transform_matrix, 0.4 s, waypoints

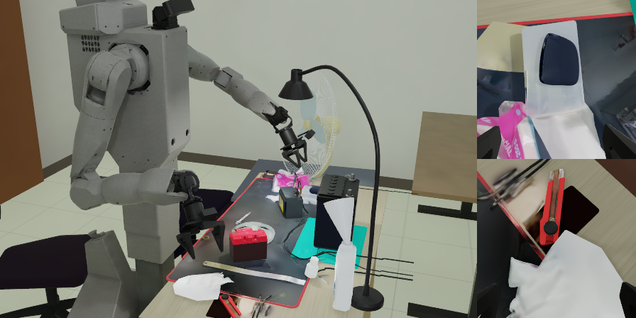R 416 -412 115, 49 -42 -76, -64 -77 1, 89. L 522 299 158, 52 -7 -85, -12 -99 1, 75. Camera 969 -1652 896, -32 88 -34, 94 34 0
right matrix: 0.586 -0.644 0.492 0.416 -0.486 -0.765 -0.422 -0.412 0.648 0.009 -0.761 0.115; gripper: 0.089
left matrix: 0.844 -0.123 0.522 0.522 -0.100 -0.992 -0.072 0.299 0.527 0.009 -0.850 0.158; gripper: 0.075

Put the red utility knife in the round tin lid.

right matrix: 0.589 -0.636 0.499 0.417 -0.487 -0.772 -0.409 -0.409 0.645 -0.002 -0.764 0.114
left matrix: 0.837 -0.118 0.535 0.526 -0.093 -0.993 -0.073 0.300 0.540 0.011 -0.842 0.163; gripper: 0.076
